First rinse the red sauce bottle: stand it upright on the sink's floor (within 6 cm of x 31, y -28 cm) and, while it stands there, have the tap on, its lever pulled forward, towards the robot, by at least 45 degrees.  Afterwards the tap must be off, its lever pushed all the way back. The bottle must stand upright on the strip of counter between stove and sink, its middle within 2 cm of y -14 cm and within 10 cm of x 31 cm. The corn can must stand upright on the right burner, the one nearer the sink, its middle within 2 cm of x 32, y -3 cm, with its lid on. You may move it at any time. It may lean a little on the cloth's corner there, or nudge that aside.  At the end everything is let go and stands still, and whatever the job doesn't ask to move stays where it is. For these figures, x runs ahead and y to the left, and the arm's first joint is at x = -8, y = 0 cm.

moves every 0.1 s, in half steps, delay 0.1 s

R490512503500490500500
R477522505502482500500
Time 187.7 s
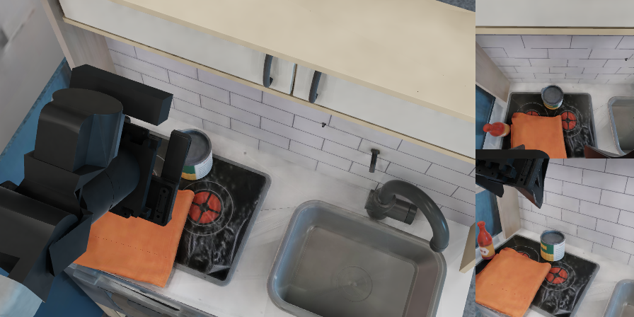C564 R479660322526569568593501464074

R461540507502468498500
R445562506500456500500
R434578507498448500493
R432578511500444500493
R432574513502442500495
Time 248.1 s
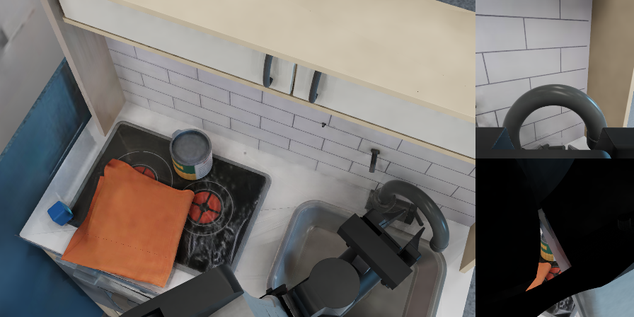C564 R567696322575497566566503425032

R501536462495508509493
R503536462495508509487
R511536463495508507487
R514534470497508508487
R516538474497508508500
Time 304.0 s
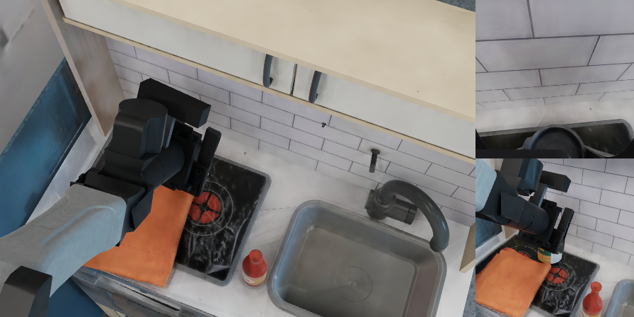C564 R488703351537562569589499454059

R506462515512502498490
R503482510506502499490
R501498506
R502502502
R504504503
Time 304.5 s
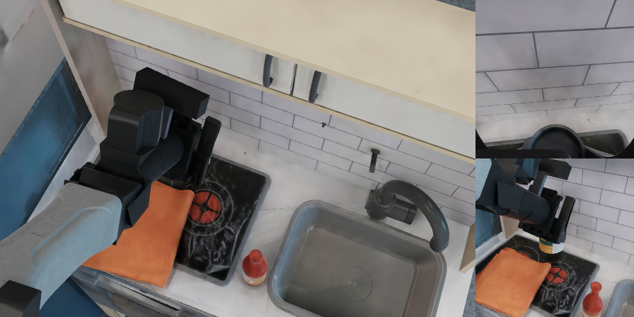C564 R489698352538558572589500454059

R502504502
R502504502
R502502502
R502502502
R502504502
R502504502
R502504500
R500506500
R500506500
R500506500
R500506500
R500506500
R500506500
R500506498
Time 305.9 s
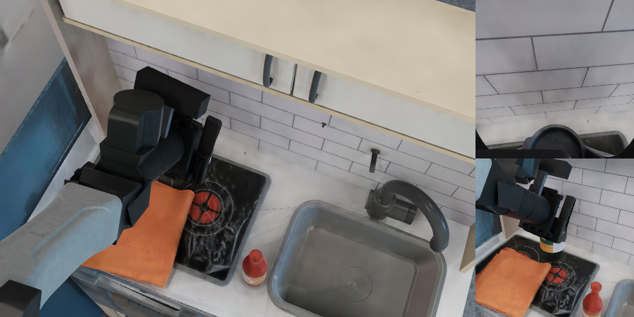C564 R489698353539557572588500453059

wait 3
R504500482
R511500467
R516502440
R526502413
R519496420
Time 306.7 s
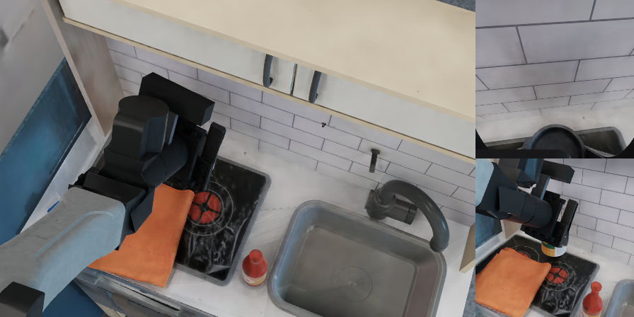C564 R492700346541559570587499450059

R513488433504492499490
R505488446504488499490
R502496444502486498490
R500508456502488498490
R492516473502488498490
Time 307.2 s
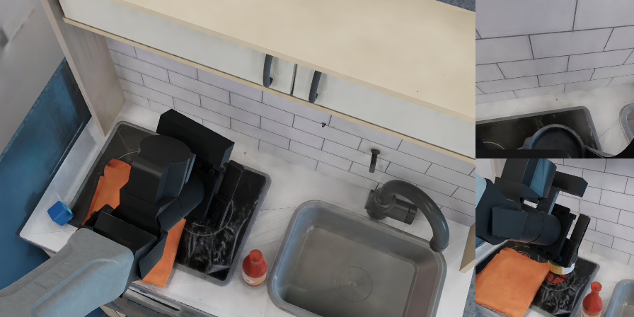C564 R498700336542558570586500449059

R486520484502488498490
R486520488502490500490
R489520488502490500490
R489526488500490500490
R488534486498492502490
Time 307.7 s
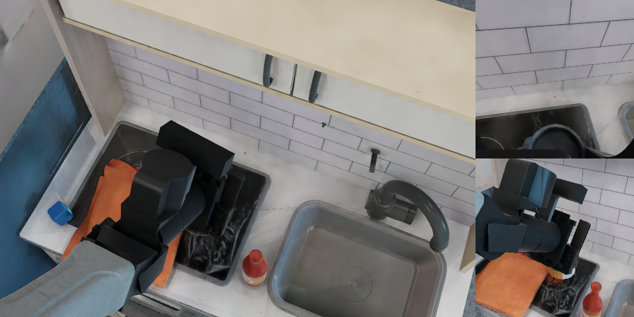C564 R497701336541555572587500450059

R488540484496492501490
R486538482494492503490
R486530482495492503490
R488524484496492501490
R488522484496492501490
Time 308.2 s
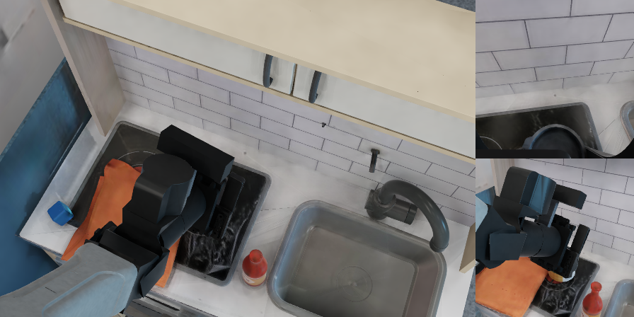C564 R497703336541555573587500450059

R486524482494492503490
R486526482494492503490
R488522482494494503490
R493514489
R497504495
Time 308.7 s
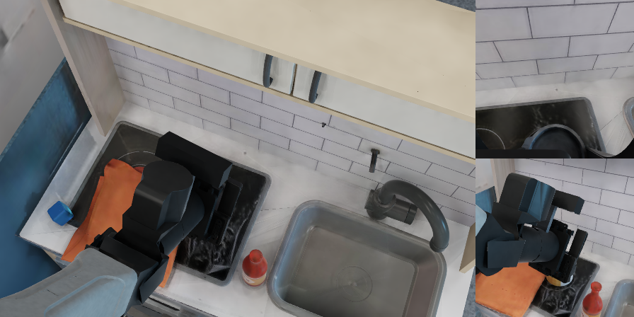C564 R496705334539556573588500453059

R497506495
R497506495
R497506495
R497504495498500502515
R497504495498500502515
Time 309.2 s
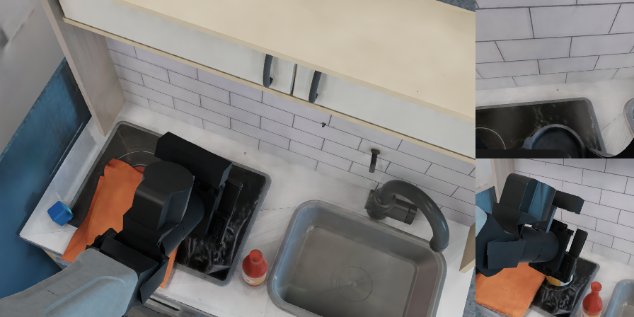C564 R496705334539556573588500453061

R497504495498500502512
hold
hold
hold
hold
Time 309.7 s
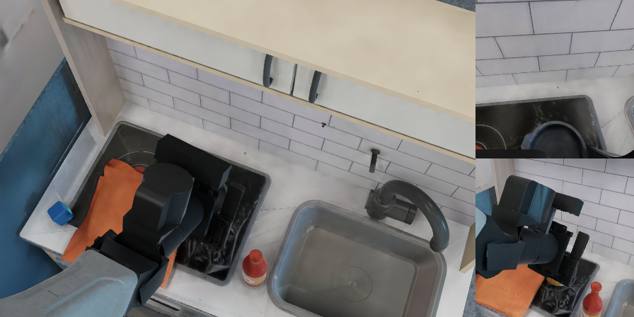C564 R496706334538557573589500454074

hold
R498480498
R497464494
R491438489
R490410486506500497500
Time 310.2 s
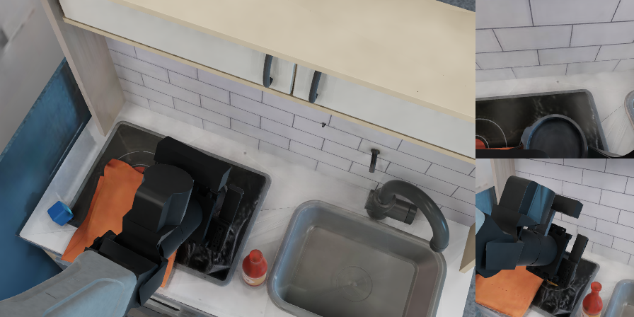C564 R494706331537560571589500454074

R485388478506500497500
R478378471506500497500
R473378464
R468386457
R473414462
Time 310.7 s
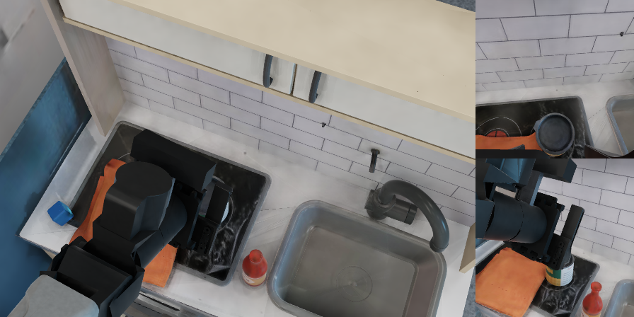C564 R491685325539556573589500454074

R476438470
R482466483
R489480492
R494478499
R499470506505504497500
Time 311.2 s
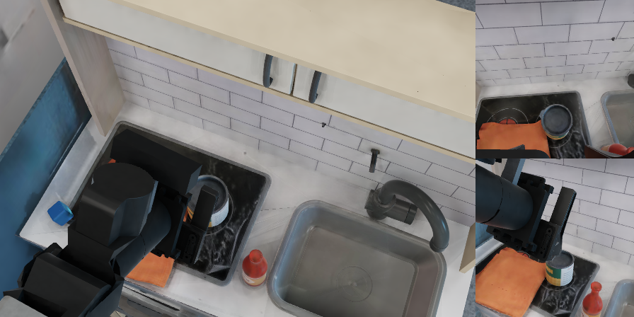C564 R488681320537560571589500454074

R501466508506504497500
R503464510509504495500
R507466509509504495500
R505476505506504497500
R506488503
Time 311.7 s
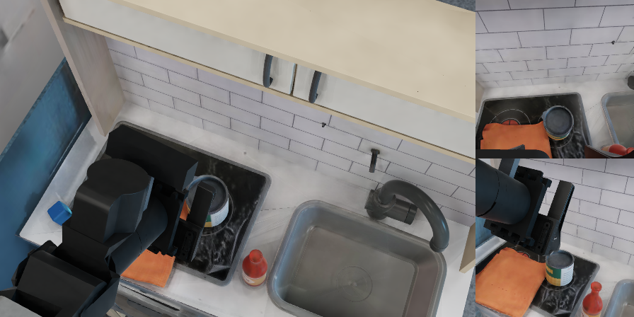C564 R487678321537558572589500454074

R504496503
hold
hold
hold
hold
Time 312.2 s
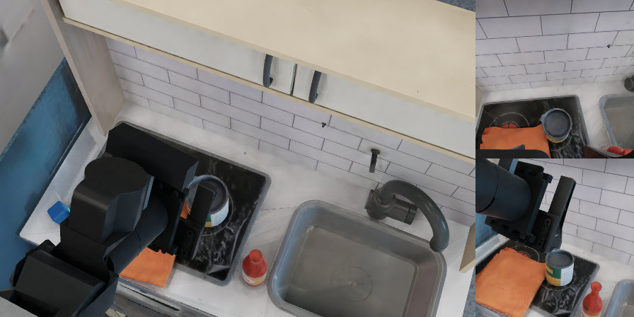C564 R488677321538558572588500453074

hold
hold
hold
hold
hold
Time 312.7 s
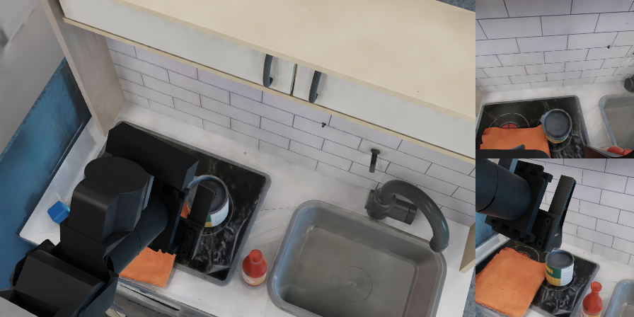C564 R488677321538557572588500453074

hold
hold
hold
hold
hold
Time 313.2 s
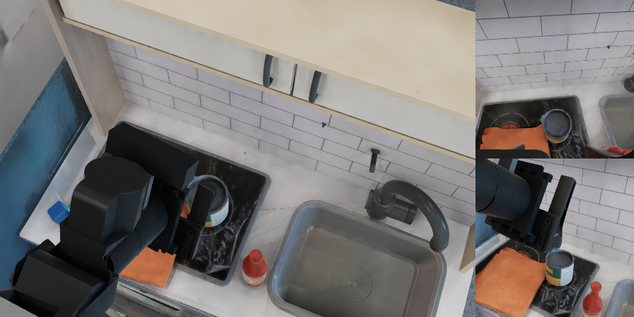C564 R488677321538557572588500453074

done
